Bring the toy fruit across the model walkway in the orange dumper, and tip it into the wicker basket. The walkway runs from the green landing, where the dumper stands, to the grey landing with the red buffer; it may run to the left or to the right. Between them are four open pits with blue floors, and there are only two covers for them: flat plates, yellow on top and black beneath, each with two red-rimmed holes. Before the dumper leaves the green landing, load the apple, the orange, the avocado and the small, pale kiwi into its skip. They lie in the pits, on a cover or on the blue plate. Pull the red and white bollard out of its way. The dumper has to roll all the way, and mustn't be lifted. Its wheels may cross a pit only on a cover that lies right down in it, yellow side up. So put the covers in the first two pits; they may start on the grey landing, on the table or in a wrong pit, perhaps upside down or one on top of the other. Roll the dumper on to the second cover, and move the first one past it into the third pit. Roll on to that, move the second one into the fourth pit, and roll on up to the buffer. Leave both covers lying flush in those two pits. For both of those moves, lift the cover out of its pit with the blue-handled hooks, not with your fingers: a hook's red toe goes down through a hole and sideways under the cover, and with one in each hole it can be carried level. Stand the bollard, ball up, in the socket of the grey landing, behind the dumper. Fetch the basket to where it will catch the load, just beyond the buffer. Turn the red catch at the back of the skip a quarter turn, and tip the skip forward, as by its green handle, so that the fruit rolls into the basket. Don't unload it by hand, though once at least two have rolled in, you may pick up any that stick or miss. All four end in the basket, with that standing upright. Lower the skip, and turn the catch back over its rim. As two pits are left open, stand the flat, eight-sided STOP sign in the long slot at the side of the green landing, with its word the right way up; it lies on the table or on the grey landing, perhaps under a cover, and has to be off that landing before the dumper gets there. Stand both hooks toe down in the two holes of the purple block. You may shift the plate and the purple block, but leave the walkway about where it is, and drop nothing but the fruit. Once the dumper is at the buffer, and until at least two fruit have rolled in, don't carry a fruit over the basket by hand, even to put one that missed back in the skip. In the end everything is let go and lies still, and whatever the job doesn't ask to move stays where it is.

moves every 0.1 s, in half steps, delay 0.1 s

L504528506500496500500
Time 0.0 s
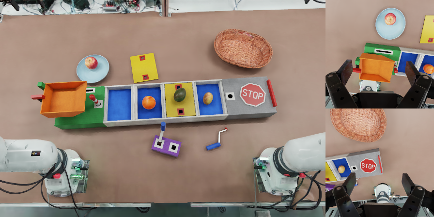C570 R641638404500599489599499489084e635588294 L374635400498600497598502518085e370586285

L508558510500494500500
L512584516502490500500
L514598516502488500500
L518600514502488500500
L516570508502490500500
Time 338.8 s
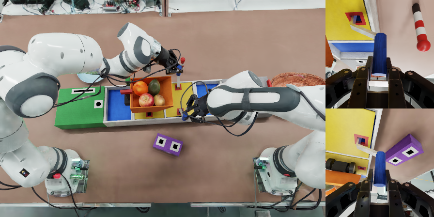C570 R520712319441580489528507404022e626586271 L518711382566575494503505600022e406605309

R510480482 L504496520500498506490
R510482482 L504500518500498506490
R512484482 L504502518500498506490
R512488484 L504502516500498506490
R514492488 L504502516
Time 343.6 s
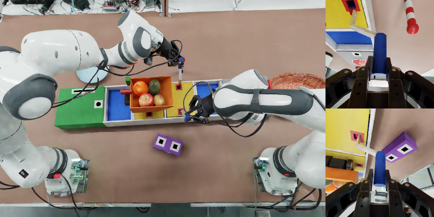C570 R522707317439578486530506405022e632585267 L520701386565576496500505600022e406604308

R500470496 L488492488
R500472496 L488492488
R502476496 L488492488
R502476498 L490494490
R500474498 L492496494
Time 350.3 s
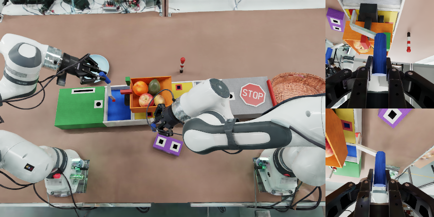C570 R485693301442580488528506404022e618587271 L432687358579561497497509600022e357587258

R472510497498498506490 L509552530508500500490
R472510497498498506490 L511546530506500502490
R472510497498498506490 L511538532506500500490
R472510497498498506490 L513532532508500500490
R472510497498498506490 L511528532508500500490
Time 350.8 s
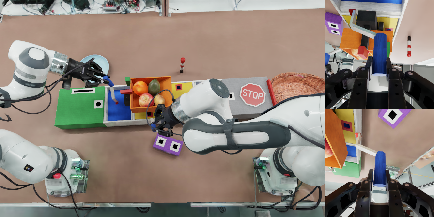C570 R485693301442580488528506404022e617587272 L434695358579561497497509600022e359586264

R472510497498498506490 L509528532508500502490
R474512497498498506490 L509526532508500500490
R478512502 L509526532508500500490
R486510504 L509524532508500500490
R490506506 L507520530506500502490
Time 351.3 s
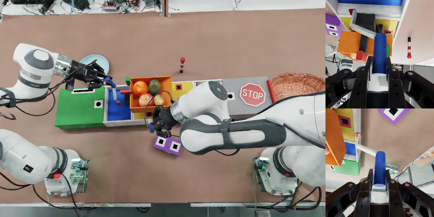C570 R482694300440579488529507404022e616587273 L435698358579561497497509600022e361585267

R494502504 L505514532506500502490
R496502504 L505508532508500502490
R496502504 L505506534508500500490
R496502504 L505506534508500500490
R496502504 L505506532508500500490
R496502504 L505506532508500500490
R496502504 L503506532508500500490
R496502504 L503506532508500500490
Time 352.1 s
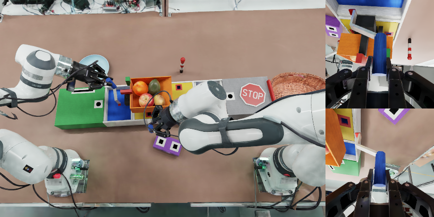C570 R482694300439579487529507404022e615587274 L435699358579561497497509600022e361585268

R498502504 L503506532508500500490
L503506532508500500490
L503506532508500500490
L503506530
L504506522
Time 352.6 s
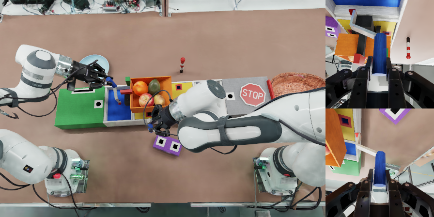C570 R481695301439578487529507404022e614588275 L435699360579561499497506600022e362585269

L504504514
L504502508
L502498506
L502496504
L502496504
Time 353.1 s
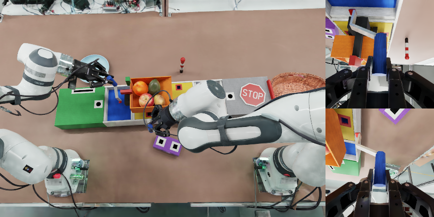C570 R481694301439578487529507404022e614588275 L436700362579561499497505600022e363585271

L502498504
L502498504
L502498504
L502498504
L502498504
L500498502
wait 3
L514500498500498504490
L528500497498496508490
L538500497498498508490
L542498495496498506490
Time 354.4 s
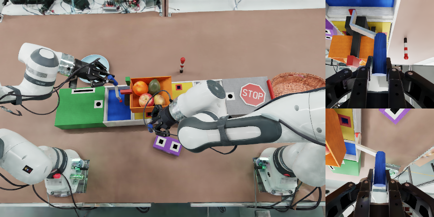C570 R481694301439578487529507404022e614588275 L438700362578563500497504600022e364585271

L546496499496496504490
L548498501496496504490
L562500503494496504490
L576500504494496502490
L588500504494496502490
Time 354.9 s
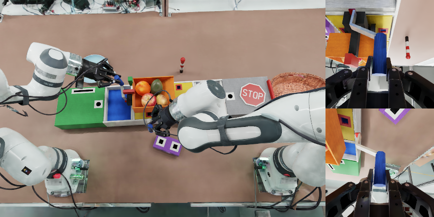C570 R481694301439578487529507404022e614588275 L447700362577564500497503600022e366585273

L592500504494496502490
L592500506494498502490
L590500506494498502490
L590500508494496502490
L588500508494496502490
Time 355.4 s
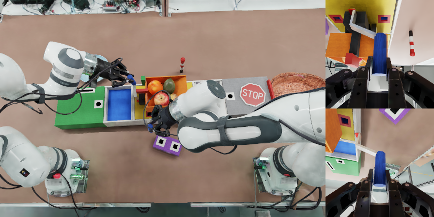C570 R481694301439578487529507404022e614588275 L463700363577564500498503600022e373585278

L566500505494496502490
L558498505494496502490
L550498507494496502490
L544496507494494500490
L542494505494494500490
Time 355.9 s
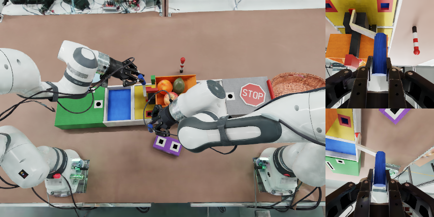C570 R481694301439578487529507404022e614588275 L473701363577564499498504600022e378586282

L538494503496496500490
L534494503496496500490
L526494503496496500490
L524494503494494500490
L524492503494494502490
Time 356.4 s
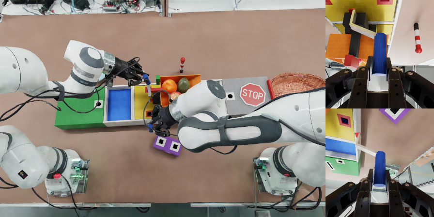C570 R481694301439578487529507404022e614588275 L478701364577564499498504600022e381587284

L526492503496496502490
L526492501496496500490
L522492500496496500490
L516494502494496500490
L510494500494496500490
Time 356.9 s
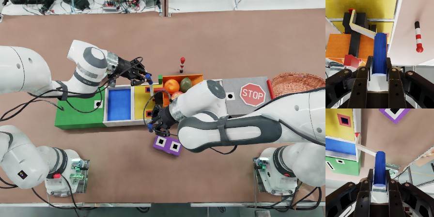C570 R481694301439578487529507404022e614588275 L481701364577564499498504600022e382587285

L508492500496496500490
L508492500496496500490
L508492500496496500490
L508492500496496500490
L508492500496496500490
L508492500496496500490
L506492500496496500490
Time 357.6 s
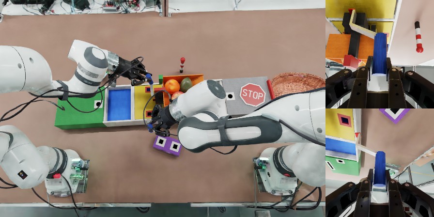C570 R481694301439578487529507404022e614588275 L481701364576564500497504600022e383587285

L504492500
L500494500
hold
L496498500
L496498500
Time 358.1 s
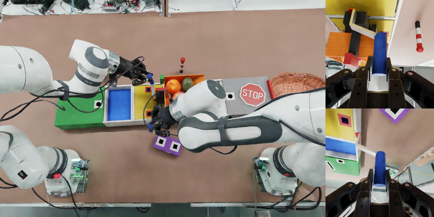C570 R481694301439578487529507404022e614588275 L482700364577564500496505600022e383587285

L496498500
hold
L496498500
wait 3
R500500522 L478490500
R497498544 L460482501
R494500568 L461476527500508510490
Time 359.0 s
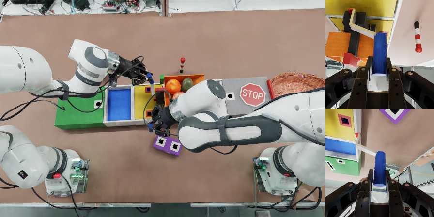C570 R482694302439578488528507404022e614588275 L481700365576564501494506600022e382587285

R490502582 L467470547500518518490
R484502568 L479470544500516516490
R481516546 L495476558500518516490
R477530525 L503494558500518516490
R476540513 L509508558498518518490
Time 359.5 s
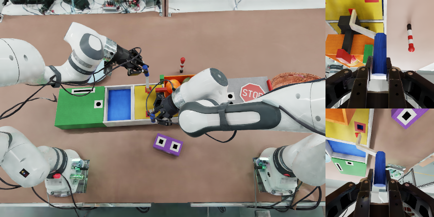C570 R484694312439578489528508404022e614588277 L477694373570572495502504600022e382588287

R474536511 L507516548498514514490
R472540513 L505532536498512512490
R472542515 L501540524498510510490
R470542513 L498542516498508508490
R470536511 L496532512498506506490
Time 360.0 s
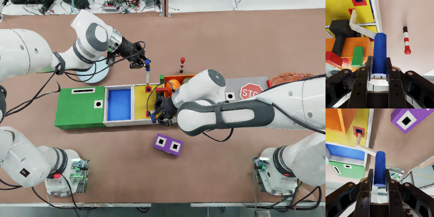C570 R484699312440579488529507405022e612588279 L479697380565575492507505600022e386590293

R470526509 L494528508498506504490
R468516507 L492524506500506504490
R468512507 L492524504500506504490
R468510507 L492526504500506502490
R468510507 L494528504500506502490
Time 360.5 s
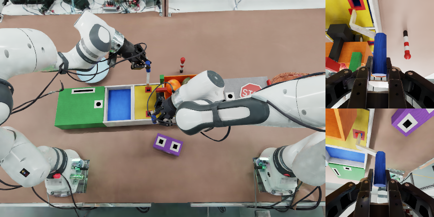C570 R484701313440579487529507405022e611589281 L479701381564576491507507600022e388591295

R470512507 L494526504502506502490
R470512507 L496520504502506502490
R470512505 L496514506504508500490
R470512505 L496510506504506500490
R470512505 L496510506504506500490
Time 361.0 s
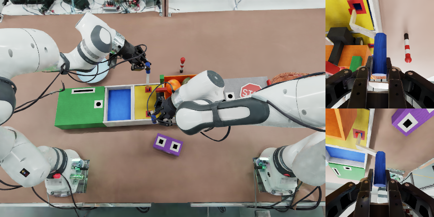C570 R484701313440579487529507405022e611589281 L479703380564576490507507599022e389592296

R470512507 L496510506504506500490
R470512507 L496510506504506500490
R474514505 L496510506504506500490
R478514506 L496510506504506500490
R480512506 L498508506502506500490
R480512506 L500506504
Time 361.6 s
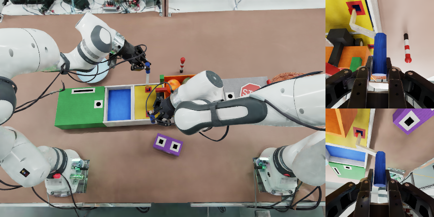C570 R483701313440579488529507405022e610589282 L478704381563577490508506599022e389592297

R482512506
R482512506 L502500496
R482512504 L502498494
R482512506 L500498494
R482512506 L500498494
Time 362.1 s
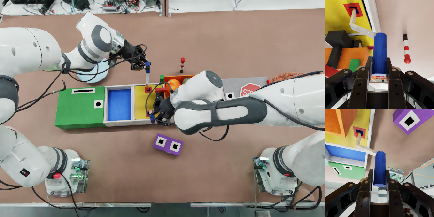C570 R483701313440579488529507405022e610589282 L478704382563577490509506599022e389592297

R482512506 L500498494
R482512506 L500498494
R484512504 L500498494
R488510504 L500498496
R494506504
hold
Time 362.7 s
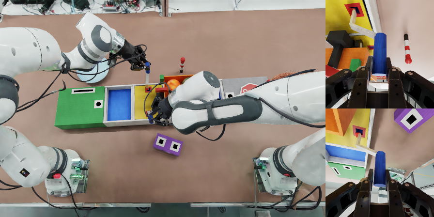C570 R480703313439578487529506404022e608590284 L478704381563577489510506599022e389592297

hold
R502496502
R502496500
hold
hold
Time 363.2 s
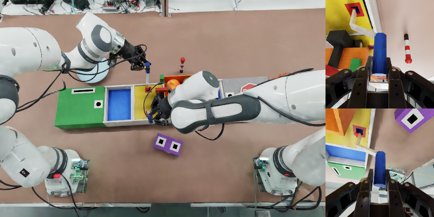C570 R480703314439578487529506404022e608590284 L479704381563577489510506599022e390592297

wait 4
R502504500 L500504500500500498490
R504508500 L502510500500500494490
R504508500 L502510500
R504508500 L502510500
R504508500 L500510500
R502508500 L500508500
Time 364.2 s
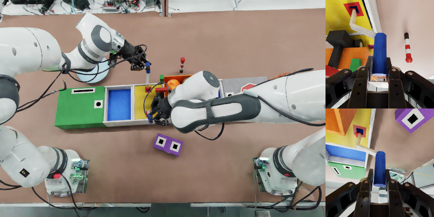C570 R480703314439578487529507405022e608590284 L479704381565576489511506599022e390592298

R502508498 L498508500
R502508498 L498506500
R502506498
R502506500
R504504500
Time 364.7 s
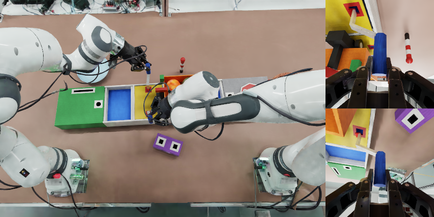C570 R480703314439578487529507404022e608591285 L479705381565575489510506599022e390593298

R504504500
R502504500
R502504500
R502504500
R502504500
R502502500
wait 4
R502506500 L500504500
R502512500 L500510500
R502518500 L500514500
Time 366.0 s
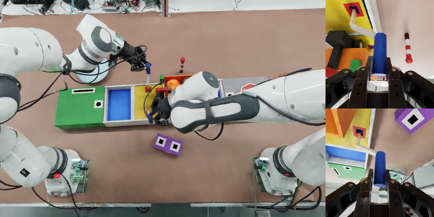C570 R480704314439578487529507404022e607591285 L479706381566575489510506599022e390593298

R502520498 L500518502
R500522498 L500524502
R500522498 L500528502
R500520500 L500528500
R500518500 L502528500
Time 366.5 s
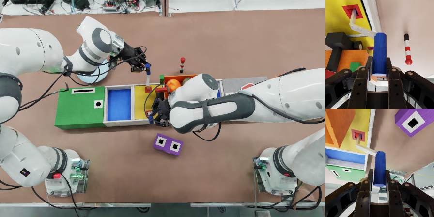C570 R481708314439578487529507405022e606592287 L478708381566575489510506599022e391593299

R498518500 L502526500
R498518500 L502526500
R496512500 L502520504
R496506500 L500514504
R494502500 L502508506
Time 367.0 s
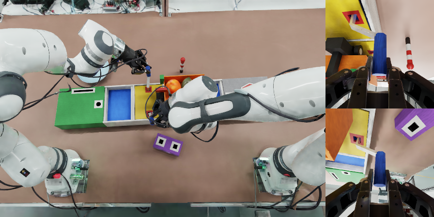C570 R481711314440579487529507405022e604592288 L478712380566575489510506599022e392594300

R494498500 L502504506
R494498500 L502502506
R494498502 L502502506
R494498502 L502502506
R494498502 L502502506
R494496502 L502502506
R494496502 L502502504
R494496500 L502502504
R494496500 L502502504
R494496500 L502502502
R494498502 L502502502
R494498508 L502502496
R492498514 L502502490
R492498514 L502502488
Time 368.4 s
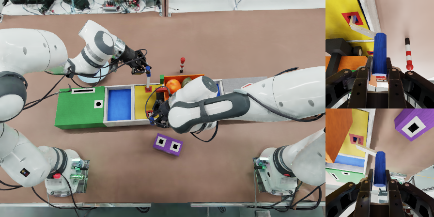C570 R481711314440579488529507404022e604593289 L479712381565575489510506599022e392594301

R490494516 L500498486
R490490516 L498494482
R490484512 L496486484
R492480508 L496478486
R494484504 L496478488
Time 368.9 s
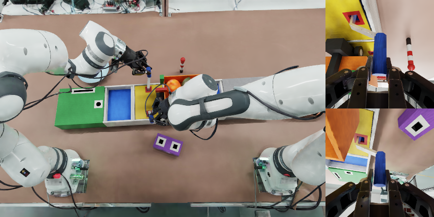C570 R480710316439578488528507404022e604593289 L479712380565575489510506599022e392594300

R498488502 L496478488
R500490502 L496480488
R500490502 L494482488
R500490502 L494482488
R500490502 L494484486
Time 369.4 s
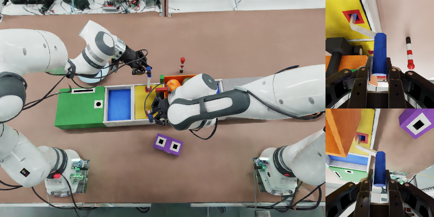C570 R480709316438578488528508404022e604593289 L479711380566575489510505599022e392594300

R500490502 L494486486
R500490502 L494490486
R500490502 L494490486
R502492500 L494490486
R502492498 L494490486
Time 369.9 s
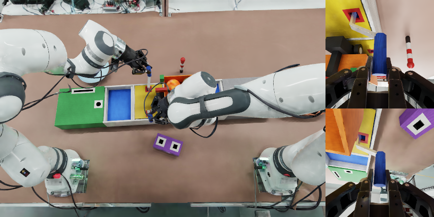C570 R480709317439578487529507405022e604593289 L479711380566575489510505599022e391594300

R504494496 L494490486
R504494496 L494490486
R504494496 L494492486
R504494496 L494494488
R504494496 L496496492
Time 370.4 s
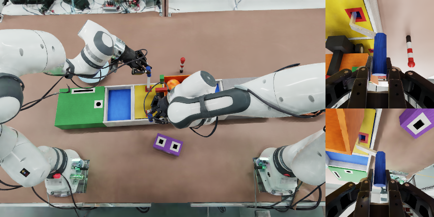C570 R480709317439578487529506405022e604593289 L479710379566574489510505599022e391593299

R504494496 L498500494
R504496496 L498502496
R504496496 L498502496
R504498496 L498502496
R504498496 L498502496
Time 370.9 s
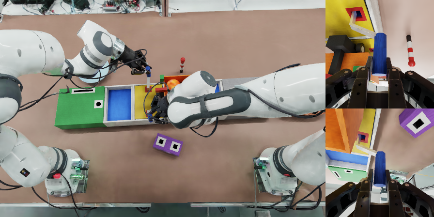C570 R479708317439578487529506404022e604593289 L479709379566574490510505599022e390593298

R504498496 L498502496
R504498496 L498502496
R504498496 L498502496
R506498498 L498502496
R506498498 L498502496
R506498498
R506500500
R512494504500500506490 L506496496500500508490
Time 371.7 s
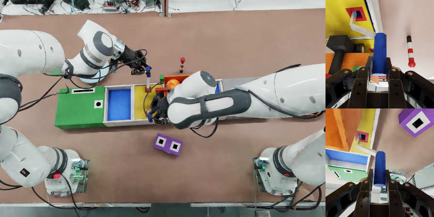C570 R479708316439578487529506404022e605592289 L479709379565575489510506599022e391593298

R518488508500500512490 L512490494500500514490
R524484511500500518490 L518484496500500516490
R528480511500500520490 L524480501498500518490
R522482508502500516490 L518486500496500512490
R516486506502500510490 L514492500496502506490
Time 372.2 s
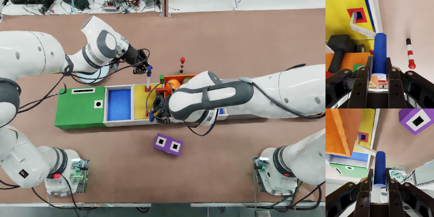C570 R482706317433573485528506404022e606592288 L481707378557582490508506599022e391592296

R512492506504500506490 L508500502
R510496508 L506500502
R510500508 L506500504
R510502510 L506500504
R510502510 L506500502
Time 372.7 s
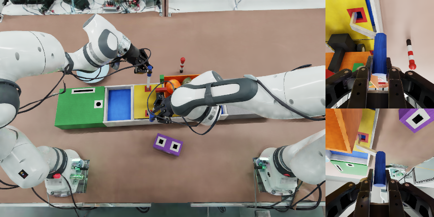C570 R482705317432572485528507404022e608591286 L481707378556582490508506599022e391592296

R510502510 L506500502
R510502508 L506500502
R510502508 L506500502
R508502508 L506500502
R506500508 L508500502
R506498510 L508500504
R506498510 L508502504
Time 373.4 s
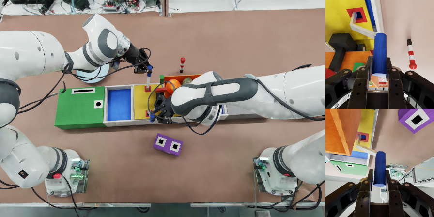C570 R482705316432571485528507404022e608591287 L481706378557582489509507599022e391592296

R506498512 L506506504
R506500512 L504508504
R506500512 L504508504
R506500512 L504508504
R492498510 L490506504
R478496509 L476506503
R466494509 L464504501
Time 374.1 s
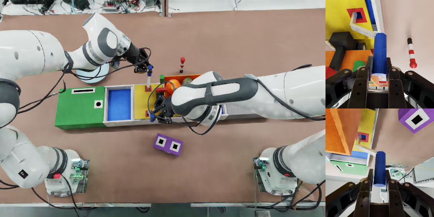C570 R482705316431571485528507404022e608591287 L481706378557582488509508599022e391592296

R452492509 L454502501
R442496507 L448498497502504500490
R436502505 L446494493502506498490
R432502504 L446482491504506496490
R432500504 L448474489504506496490
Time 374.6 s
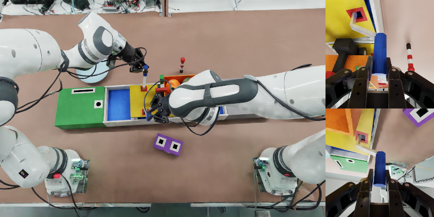C570 R477701316431571486529509405022e607591287 L474707379556582487509510599022e389591296

R442474507498502496490 L456444491506506494490
R452448507498502494490 L466418491506506492490
R462424507498504492490 L474396491506504490490
R472408505498502492490 L478388490504502490490
R482396504500502492490 L480386490502500490490
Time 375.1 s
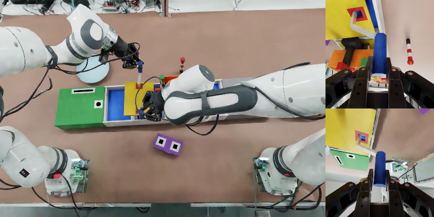C570 R470692316434574486529508405022e607591286 L470694378559580487512508599022e383589290

R488390504500502492490 L482388492502500490490
R488392504500502492490 L484390494502500490490
R488394506500502492490 L486392496502498492490
R494400508500502492490 L496394498502498492490
R502404510500502492490 L504394500502498492490
